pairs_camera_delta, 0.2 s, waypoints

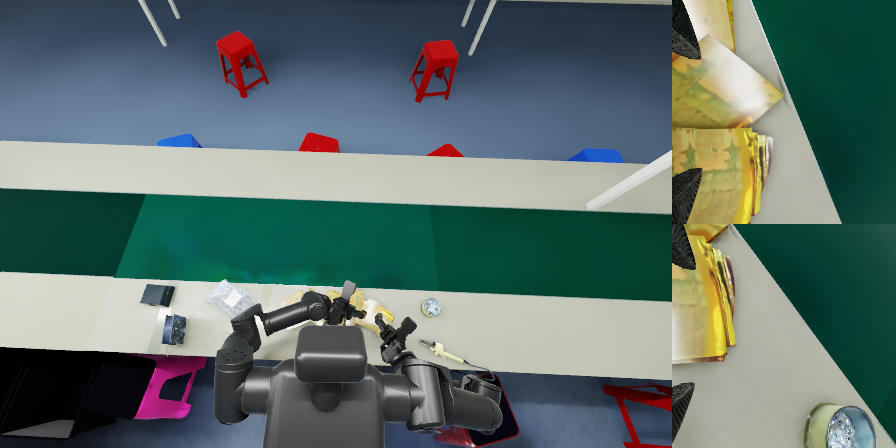R 246 444 1336, 12 -15 98, 77 64 0, 95. L 88 387 1357, 37 16 92, 85 34 -40, 93. Camera 1469, 0 -43 -90

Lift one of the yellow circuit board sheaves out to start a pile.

R: position x=+0 y=+9 z=-1 rotation rx=+1.0 ry=-1.1 rz=+0.1 grip=-15 | L: position x=+21 y=+2 z=-2 rotation rx=+0.1 ry=+0.0 rz=+0.1 grip=-13
